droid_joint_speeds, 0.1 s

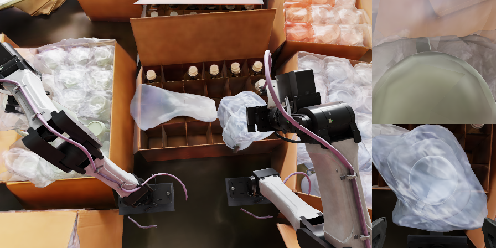R joints 8 58 76 -84 3 5, 189 -193 549, 40 1 -92, 2 -100 0, 89. L joints 39 116 109 -54 -33 -43, 325 589 496, -2 68 -73, 100 1 -1, 87. Camera -15 48 1099, 34 -2 -94, -7 -100 -1

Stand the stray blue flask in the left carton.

[0.70, 0.00, -0.68, 0.44, 0.60, 1.38, 0.00, 0.02, -0.04, -0.83, 0.87, -0.04, 0.02, 0.48]
